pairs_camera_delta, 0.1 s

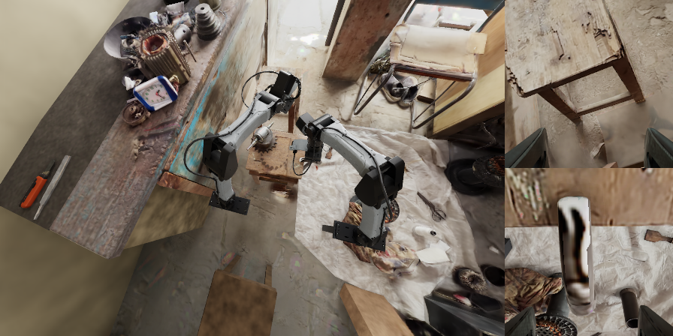R 291 -64 748, 26 31 91, 22 -94 26, 61. L 139 -317 706, 29 -47 83, 85 52 -1, 55. Camera 804, -12 -30 -95

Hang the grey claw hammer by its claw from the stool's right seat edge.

R: position x=-5 y=+1 z=-7 rotation rx=+0.2 ry=-0.4 rz=-0.1 grip=+1 | L: position x=+0 y=+0 z=+0 rotation rx=+0.1 ry=+0.1 rz=+0.0 grip=+1
